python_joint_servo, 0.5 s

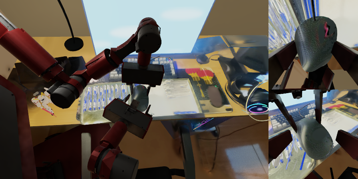R joints 121 -94 -130 -108 7 77 16, 414 31 107, 69 49 -53, 56 -83 -4, 92. L joints -119 -131 109 -88 13 129 -88, 451 81 92, -11 -19 -98, 85 -53 0, 66. Camera 274 -154 614, 27 43 -86, 88 -47 4
right.servo_j([2.118, -1.645, -2.269, -1.883, 0.129, 1.339, 0.275])
right.gripper.move(0.092)
left.servo_j([-2.073, -2.280, 1.899, -1.530, 0.231, 2.252, -1.537])
left.gripper.move(0.066)

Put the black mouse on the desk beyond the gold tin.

right.servo_j([2.116, -1.646, -2.250, -1.956, 0.135, 1.414, 0.264])
left.gripper.move(0.024)
